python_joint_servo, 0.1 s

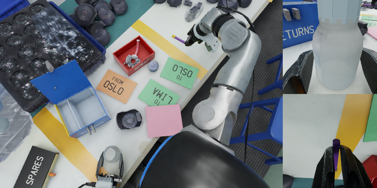R joints -63 -96 104 36 -96 -28 -44, 190 -443 61, 26 1 -97, -2 100 1, 8. L joints -16 65 -84 12 -38 -68 -5, 177 79 38, 50 -87 -3, -87 -50 0, 55. Camera 102 10 690, 18 -25 -95, -82 -57 0
right.servo_j([-1.105, -1.670, 1.807, 0.625, -1.677, -0.482, -0.773])
right.gripper.move(0.008)
left.servo_j([-0.282, 1.132, -1.463, 0.216, -0.660, -1.188, -0.080])
left.gripper.move(0.055)

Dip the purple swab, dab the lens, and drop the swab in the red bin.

right.servo_j([-1.187, -1.741, 1.782, 0.507, -1.731, -0.570, -0.741])
right.gripper.move(0.000)
left.gripper.move(0.040)
